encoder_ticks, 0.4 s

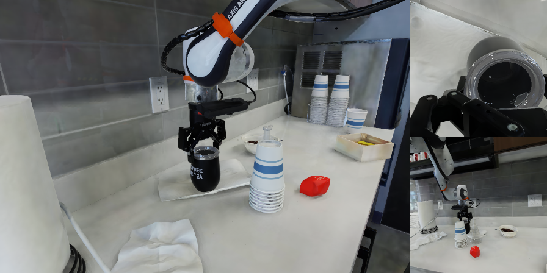R joints 9 24 5 -112 -3 136 17, 594 153 99, -1 -1 -100, 0 100 -1, 88. Camera 86 534 373, 76 -58 -31, -61 -79 -2
2154,2323,2110,769,2012,3594,2238,88

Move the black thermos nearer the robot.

2155,2311,2110,760,2013,3595,2239,89
